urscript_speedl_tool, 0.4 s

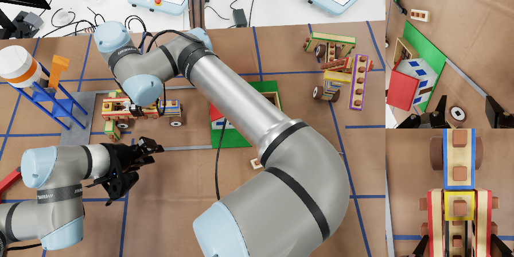R -211 722 413, -3 100 0, 3 0 -100, 67. L -142 680 225, 58 75 31, -63 66 -40, 47. Camera 828, -5 91 41, 100 5 0

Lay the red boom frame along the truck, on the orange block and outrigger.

speedl(in_tool([0.000, 0.000, -0.002, 0.00, 0.00, 0.02]), a=5) # right
rq_move(12) # right
speedl(in_tool([0.000, 0.000, 0.000, 0.00, 0.00, 0.00]), a=5) # left
rq_move(118) # left
